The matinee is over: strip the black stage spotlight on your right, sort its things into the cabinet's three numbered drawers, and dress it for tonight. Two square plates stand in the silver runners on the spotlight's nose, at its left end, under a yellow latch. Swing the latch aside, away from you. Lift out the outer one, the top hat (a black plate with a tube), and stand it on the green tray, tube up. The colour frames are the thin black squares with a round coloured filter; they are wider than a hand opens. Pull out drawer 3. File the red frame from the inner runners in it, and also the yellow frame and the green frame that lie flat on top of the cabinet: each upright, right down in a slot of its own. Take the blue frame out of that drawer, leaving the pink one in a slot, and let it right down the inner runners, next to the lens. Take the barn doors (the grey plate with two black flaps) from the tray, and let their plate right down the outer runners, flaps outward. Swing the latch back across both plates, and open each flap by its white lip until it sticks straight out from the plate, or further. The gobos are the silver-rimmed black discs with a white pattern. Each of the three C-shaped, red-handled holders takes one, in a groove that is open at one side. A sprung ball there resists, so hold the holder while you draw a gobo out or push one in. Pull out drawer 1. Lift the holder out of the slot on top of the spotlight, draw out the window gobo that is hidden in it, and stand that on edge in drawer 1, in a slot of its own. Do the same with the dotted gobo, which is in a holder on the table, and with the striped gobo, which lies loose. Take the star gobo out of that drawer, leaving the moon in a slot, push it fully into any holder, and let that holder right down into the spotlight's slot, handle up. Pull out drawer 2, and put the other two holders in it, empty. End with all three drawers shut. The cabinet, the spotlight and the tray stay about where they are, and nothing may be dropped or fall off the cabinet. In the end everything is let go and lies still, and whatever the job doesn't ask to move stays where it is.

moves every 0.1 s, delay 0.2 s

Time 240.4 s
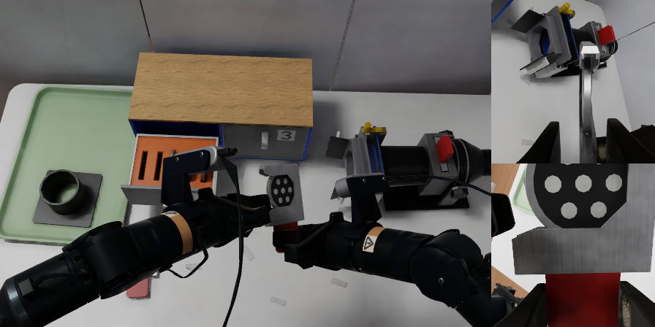C564 R512666305432565534573559534040 L505656314567554550570431481026

L513505512
L508500507
L504497503
L502496502
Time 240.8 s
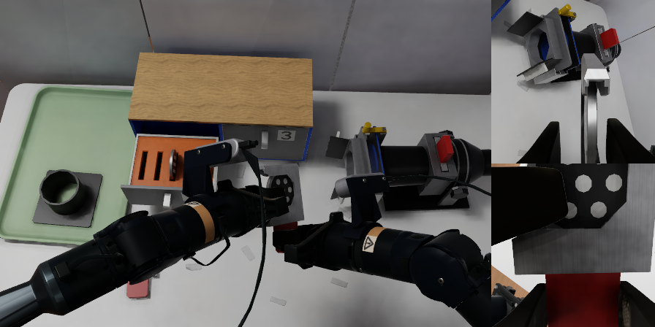C564 R512666305432565534573559534040 L510659318567554551570431482026

L501497501
L501497501
L501497501
L501498501
